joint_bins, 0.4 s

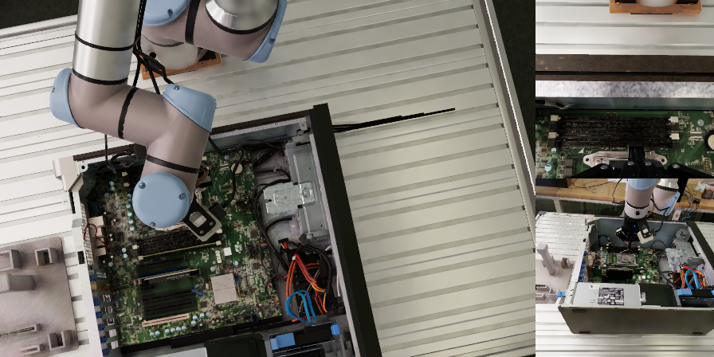R joints 62 -102 137 -115 -96 -27, 296 -38 77, -21 -1 -98, -1 100 0, 0. Camera 502 85 1335, -14 3 -99, 19 98 0

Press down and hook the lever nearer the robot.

132 136 136 112 129 131 0
